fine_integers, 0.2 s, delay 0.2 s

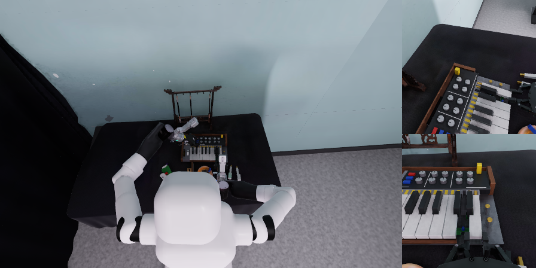R 476 -146 36, 91 -3 -42, -3 -100 0, 19. L 567 2 133, 23 -67 -70, -95 -32 0, 29. Camera -148 -30 1257, 57 1 -82, -1 -100 -1
47560,-14603,3583,26320,-417,16844,1929,56737,221,13342,20669,-14865,8637,2888

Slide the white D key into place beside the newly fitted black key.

47694,-14627,3749,26353,-420,16768,3429,56737,221,13344,20675,-14858,8641,2950
